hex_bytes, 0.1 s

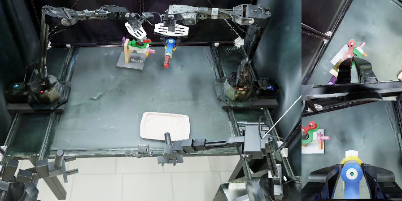R 100 782 1029, 5 94 32, 98 1 -18, 39. L -49 865 1149, 33 92 21, 55 0 -84, 0. Camera 1017, 0 76 65, 100 0 0

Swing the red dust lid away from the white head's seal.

800800800800800800FFF8107C5803800800800FFF
